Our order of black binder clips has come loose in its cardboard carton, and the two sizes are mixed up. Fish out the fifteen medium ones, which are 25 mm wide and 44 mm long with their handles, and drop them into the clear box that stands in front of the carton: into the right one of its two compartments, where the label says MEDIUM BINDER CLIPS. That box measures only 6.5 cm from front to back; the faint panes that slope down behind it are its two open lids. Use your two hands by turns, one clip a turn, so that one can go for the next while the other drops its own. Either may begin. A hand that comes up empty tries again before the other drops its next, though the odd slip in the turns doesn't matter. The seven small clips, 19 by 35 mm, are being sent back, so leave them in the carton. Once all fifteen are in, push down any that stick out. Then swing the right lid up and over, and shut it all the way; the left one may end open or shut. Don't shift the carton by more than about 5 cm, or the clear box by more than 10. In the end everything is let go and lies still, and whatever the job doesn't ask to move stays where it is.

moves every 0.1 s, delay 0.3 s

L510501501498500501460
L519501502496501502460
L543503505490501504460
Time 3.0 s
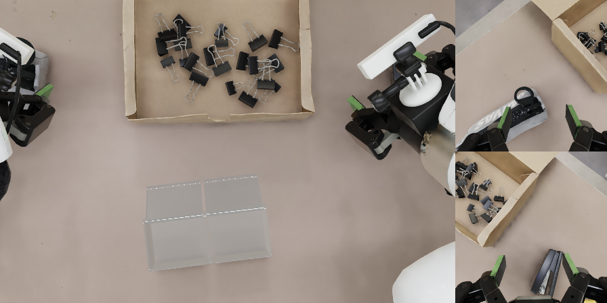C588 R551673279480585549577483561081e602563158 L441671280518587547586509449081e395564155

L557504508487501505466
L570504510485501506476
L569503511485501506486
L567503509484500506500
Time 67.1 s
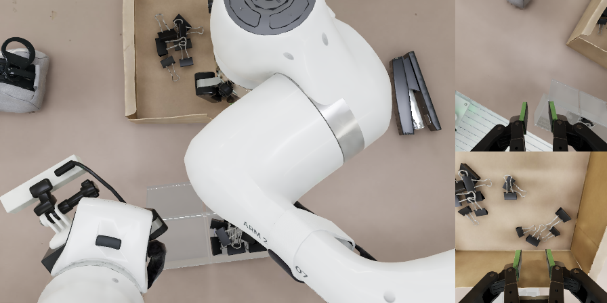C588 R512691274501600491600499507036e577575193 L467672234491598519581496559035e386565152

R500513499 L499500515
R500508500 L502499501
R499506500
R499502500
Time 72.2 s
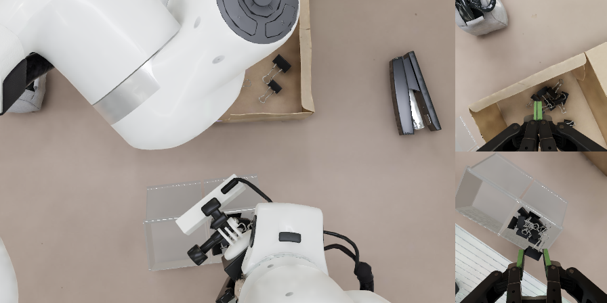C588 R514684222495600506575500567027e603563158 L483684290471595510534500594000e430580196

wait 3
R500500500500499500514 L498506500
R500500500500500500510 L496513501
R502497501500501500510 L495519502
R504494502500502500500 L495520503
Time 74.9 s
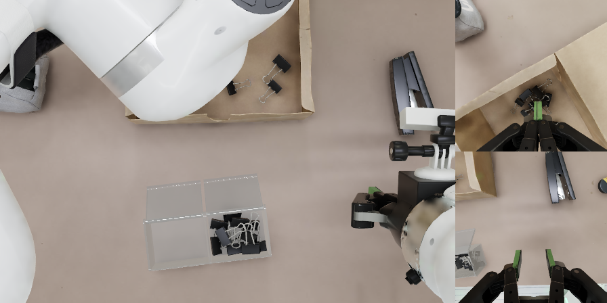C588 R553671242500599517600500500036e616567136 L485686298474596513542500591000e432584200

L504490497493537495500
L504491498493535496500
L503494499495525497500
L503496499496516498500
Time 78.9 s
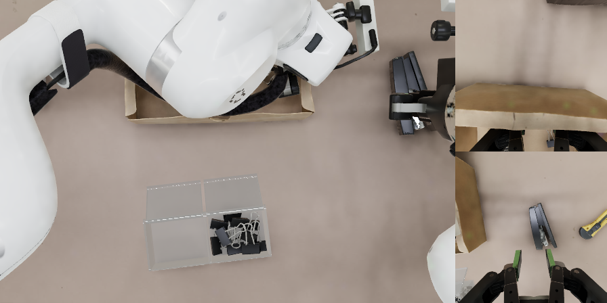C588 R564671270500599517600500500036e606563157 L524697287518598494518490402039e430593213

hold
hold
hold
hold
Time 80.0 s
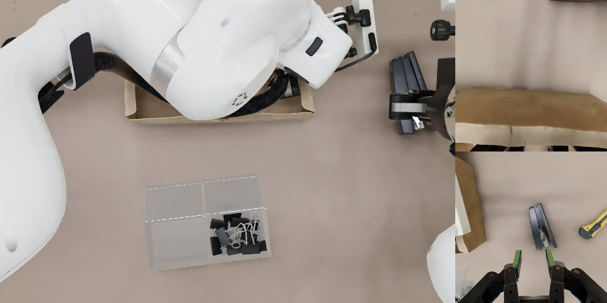C588 R564671270500599517600500500036e606563157 L525700287518598494518491402032e430594213

L486475498501493501472
L466457493502482503490
L452450488501473504490
L445456484502469506490
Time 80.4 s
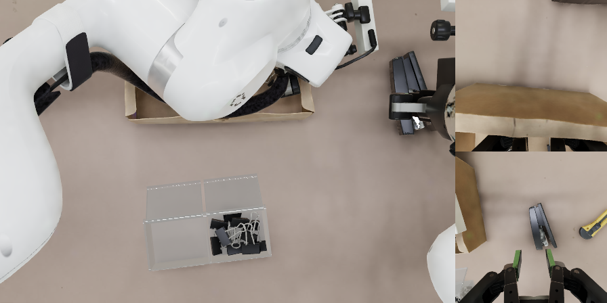C588 R564671270500599517600500500036e606563157 L523696287518598496522492403027e429592211

L449468482501468506490
L466487488501477504490
L479495493501486503490
L493500497500494501490
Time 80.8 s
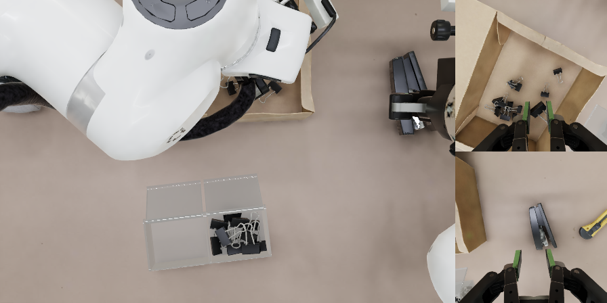C588 R564671270500599517600500500036e606563157 L507679284513599503553496415027e421577197

L498501499
hold
hold
hold
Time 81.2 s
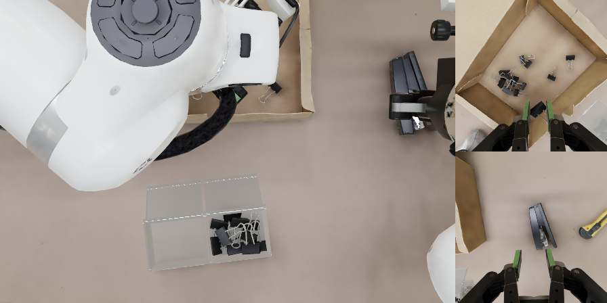C588 R564671270500599517600500500036e606563157 L496675281507599507572500431027e417573190

hold
L501500494500494500490
L502500488501489500490
L503500472502477500490
L502500463502467499490
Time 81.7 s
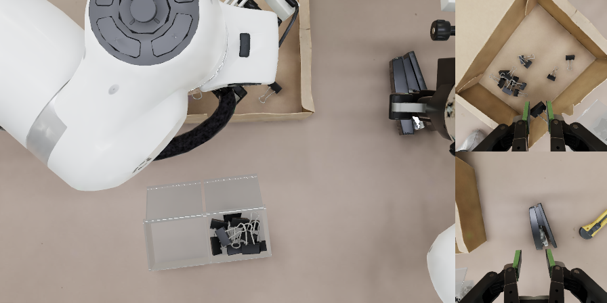C588 R564671270500599517600500500036e606563157 L496675281507599507573499432027e417572189

L502501457503463500490
L502502457503461500490
L503507457503460501490
L503509456503461501490
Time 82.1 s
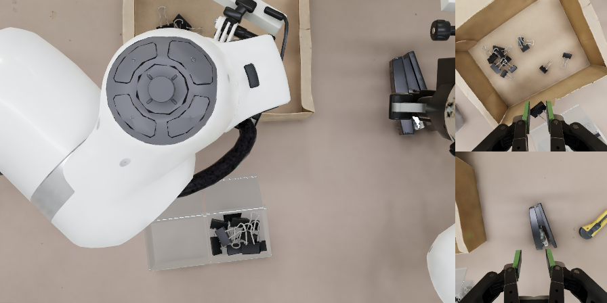C588 R564671270500599517600500500036e606563157 L498675271506599510591499458027e415570183

L502511456503460502490
L503511456503460502490
L503512456503460502490
L503512456503461502490
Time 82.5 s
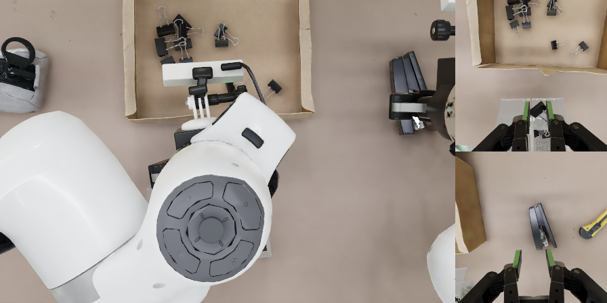C588 R564671270500599517600500500036e606563157 L499678251497599514598499522027e413567174

L502511461503465503490
L502509466502469502490
L501506480501481501490
L501503490500491501490
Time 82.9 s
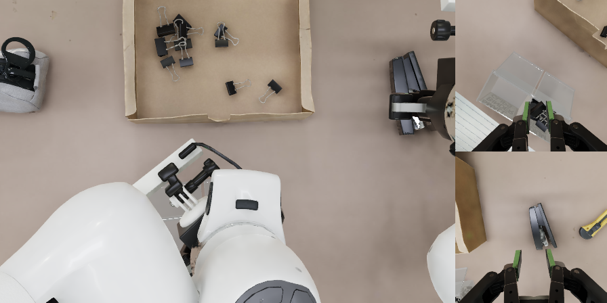C588 R564671270500599517600500500036e606563157 L500683232487598513569500572027e414567170

L500500498500497501490
hold
hold
hold
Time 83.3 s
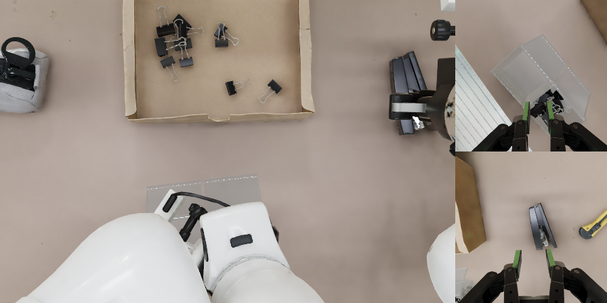C588 R564671270500599517600500500036e606563157 L500685225483598510549500587027e415567170

hold
R499501503500498501494 L500500501500500500514
R499502506500496501494 L500500500500500500509
R490503513500493503500 L497497501500501500509
R480505516500489503500 L495493502500503500500
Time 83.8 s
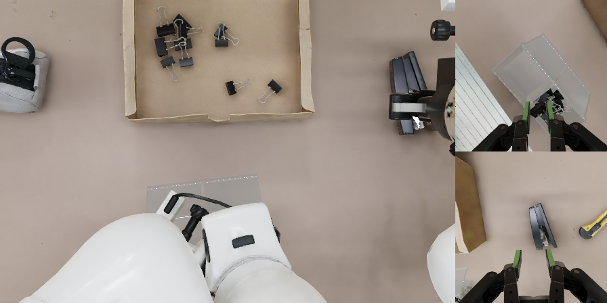C588 R564671270500599517600500500035e606563157 L500685224482598510549500587027e415567170

R456505519500487504500 L477480510500513499500
R440506519500487504500 L460470516500523499500
R428505519499487504500 L442470522499530498500
R459503512499493502500 L462486513499520498500
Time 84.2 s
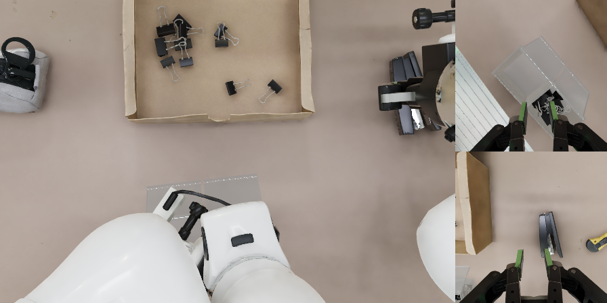C588 R558673275495598517599503513030e603563163 L499682226482598511554500584036e413566168

R460502513499493502500 L461493515498521498500
R478499506500495501500 L477496510499517499500
R452504506500496501500 L458494518499521498500
R444507507500496500500 L449500519499532499500
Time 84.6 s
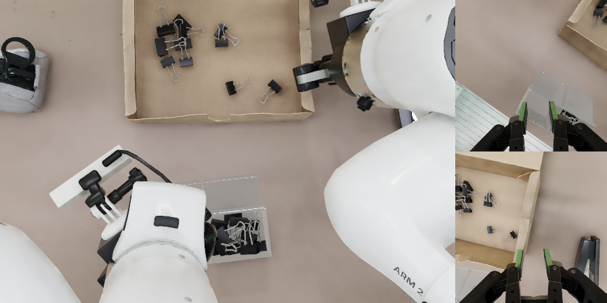C588 R535675282488598515596507528030e594565177 L481673233488598515580500560036e399564154

R425514507500497501500 L452502520499526498500
R425523506 L467500513500517498500
R444526506 L492500502500508500500
R454521505
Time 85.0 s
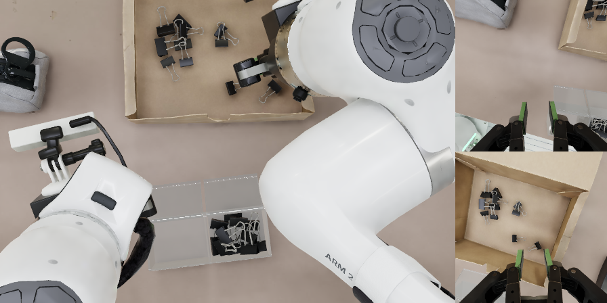C588 R519676284486598514593509535030e588568183 L466671240493598516595502531036e392565149

R478511505
R492504504
hold
hold
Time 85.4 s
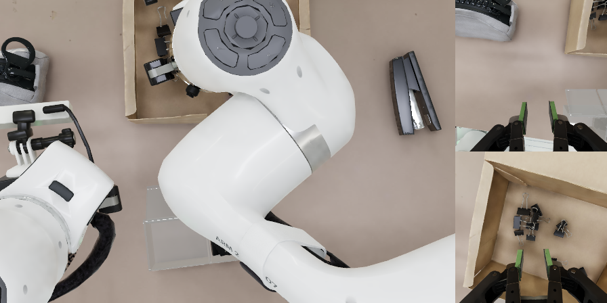C588 R493686286485598512593510535030e574577195 L458671243497599517599500517036e387566146

hold
hold
hold
hold
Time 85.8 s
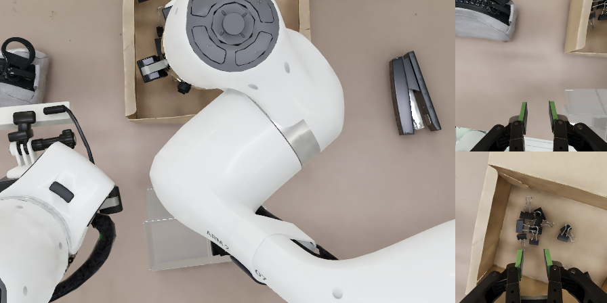C588 R491688287485598513593510535030e573578196 L458671243497599517598500517036e387566146

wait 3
R499506500 L500500503
R498513501 L499500505
R497519503 L494500523
R496520504 L490500541
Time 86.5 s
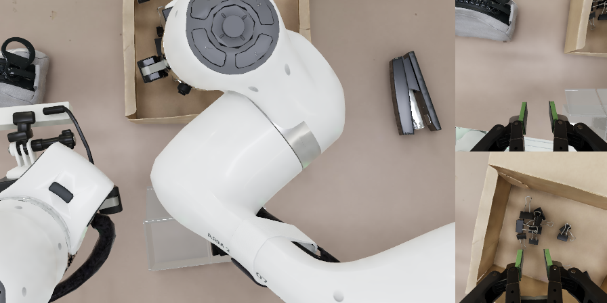C588 R491688287485598513593509535030e572578196 L458671243497598517598500517036e387566147

R497517504 L485501558
R497515503 L486501561
R497512503 L490500545
R497510503 L494499528
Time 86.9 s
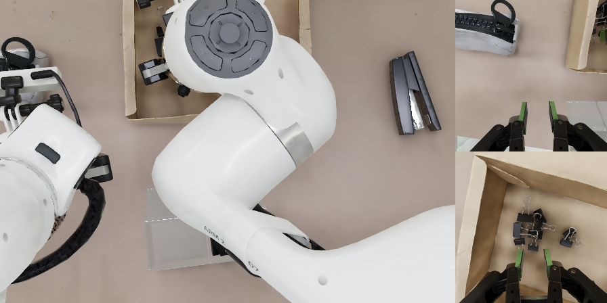C588 R490694287485598513593509535030e571580198 L455671254498598517598499518036e390565152

R498505502 L499499508
R498503502 L499499503
R499501501
R499501501
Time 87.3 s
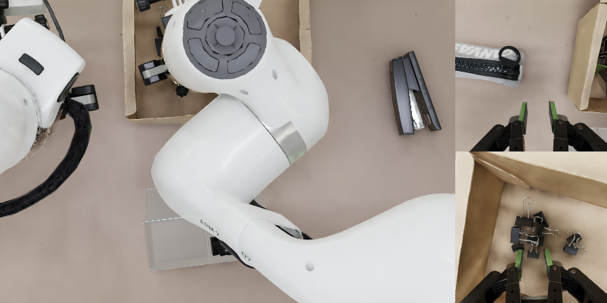C588 R490699288485598513593509535030e569582200 L452672270497598517598500518036e396564163

hold
hold
hold
hold
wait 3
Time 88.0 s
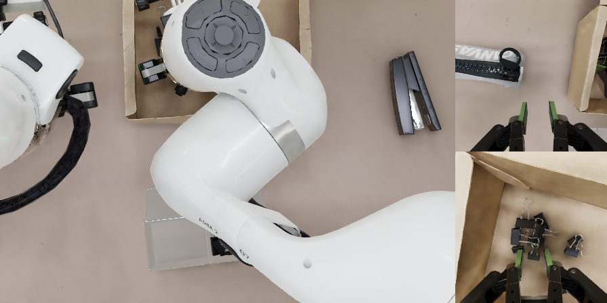C588 R489699288485598513593509535030e569583201 L451671270497598517598500517036e397564163

R500501500500500499470
R500501500500500499470
R500500500500500500473
R500500500500500500481
R501494498500500500481
R502489497500500500481
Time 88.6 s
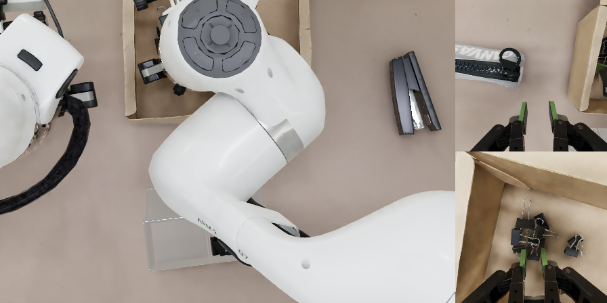C588 R489699288486598513593508535019e569583200 L451671271497599517598500517036e397564163

R507488483
R512491470
R511502473
R506507486
R502508499
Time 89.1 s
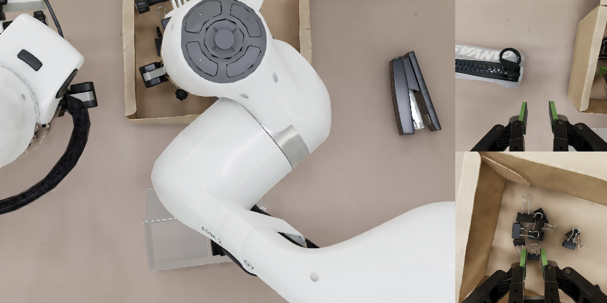C588 R491697284486598513593508535019e570581198 L451671271497599517598500517036e397564163

R500503500
hold
hold
hold
